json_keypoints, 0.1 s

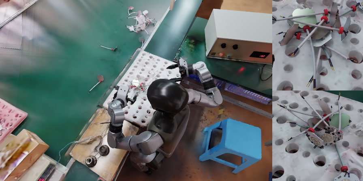R 131 -270 218, 78 52 -35, 55 -83 0, 82. L 252 -49 189, 16 -85 -51, -98 -20 3, 82. Camera -50 303 983, 30 -42 -86, -81 -58 0
{"right": {"points": [36.8, -332.2, 259.5, 102.3, -227.2, 218.1, 158.8, -312.4, 217.9]}, "left": {"points": [233.0, 52.7, 249.8, 202.1, -59.1, 190.2, 302.2, -38.6, 187.6]}}

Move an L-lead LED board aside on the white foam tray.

{"right": {"points": [36.9, -332.1, 259.3, 102.4, -227.2, 218.0, 158.9, -312.3, 217.6]}, "left": {"points": [235.5, 37.6, 251.5, 203.0, -71.5, 187.8, 303.4, -52.7, 186.4]}}
